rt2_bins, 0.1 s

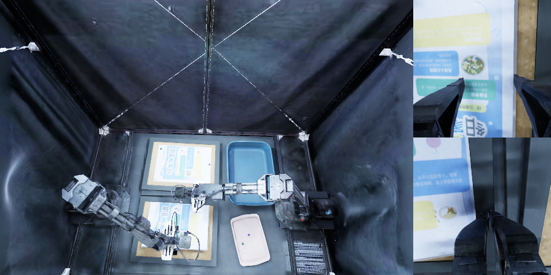R 30 32 27, 2 14 -99, 100 -7 1, 0. L -160 113 59, 4 -36 -93, -100 3 -6, 64. Camera -211 11 1238, 44 -2 -90, 2 -100 3

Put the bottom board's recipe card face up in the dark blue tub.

0 128 128 128 128 128 128 255 132 128 137 128 125 127 0
